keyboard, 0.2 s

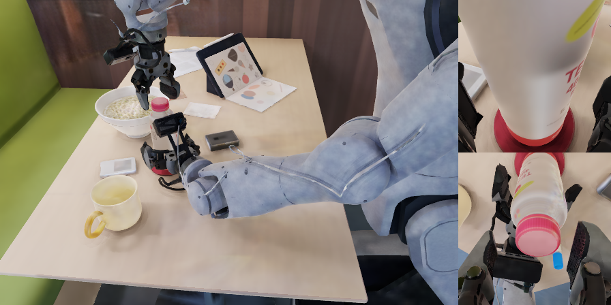R -167 401 728, -1 100 -2, 66 2 75, 67. L -165 529 735, -56 11 82, 83 0 56, 107. Camera 591, 0 60 80, 100 0 0

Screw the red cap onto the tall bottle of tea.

R> d1 r12 w1 L> d6 r3 s10
